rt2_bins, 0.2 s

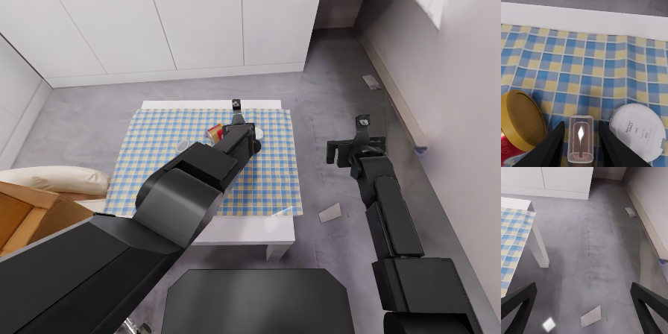R 605 -263 120, 84 -8 -54, 0 -99 14, 99. L 717 64 26, 65 8 -76, 12 -99 -1, 36. Base. Camera 220 25 647, 50 0 -87, 0 -100 0

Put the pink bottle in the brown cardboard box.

0 128 128 128 128 128 128 0 127 128 127 128 128 128 165 128 128 128
